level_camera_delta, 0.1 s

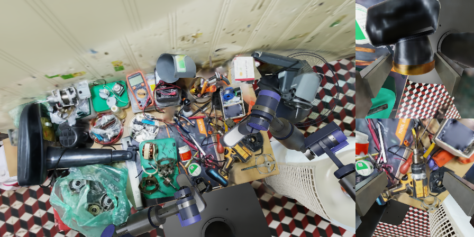R 227 923 81, -1 100 0, 78 0 62, 73. L 87 1042 -175, 22 96 -15, 52 -25 -82, 53. Camera 1141, 0 99 15, 100 0 0

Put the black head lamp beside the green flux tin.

R500502498500500500499 L501511502500500501494
